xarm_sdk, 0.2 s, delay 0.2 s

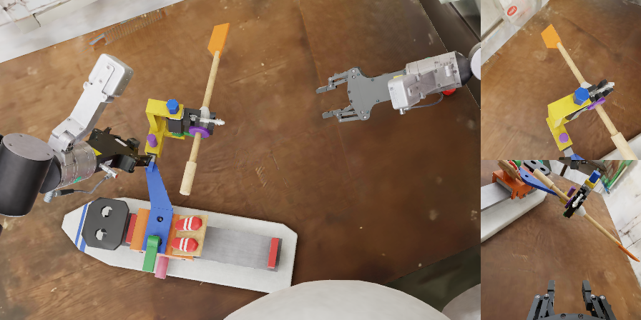R 395 -284 168, 33 84 -44, 90 -13 42, 36. L 462 52 191, 24 -49 -84, -87 -49 4, 0. Camera 154 5 979, 25 -12 -96, -44 -90 0
right.set_servo_cartesian([395.5, -284.2, 167.8, 136.2, -52.5, 118.9])
right.set_gripper_position(445)
left.set_servo_cartesian([461.7, 51.7, 190.9, 177.4, -32.8, -59.5])
left.set_gripper_position(0)

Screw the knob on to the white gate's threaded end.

right.set_servo_cartesian([394.3, -321.7, 163.0, 137.5, -43.9, 122.3])
right.set_gripper_position(453)
left.set_servo_cartesian([461.7, 51.8, 190.9, 177.4, -32.8, -59.5])
